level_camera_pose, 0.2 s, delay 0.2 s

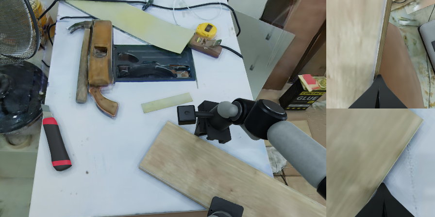R 161 695 306, -33 94 -2, -7 0 100, 0. L 209 697 87, 35 91 22, -31 33 -89, 0. Camera 713, 8 87 48, 100 -9 0
R540674327467594498493500600000 L552674272535591522469533411000

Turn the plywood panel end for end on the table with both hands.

R525674323466594494491503600000 L548674274534590525463538415000
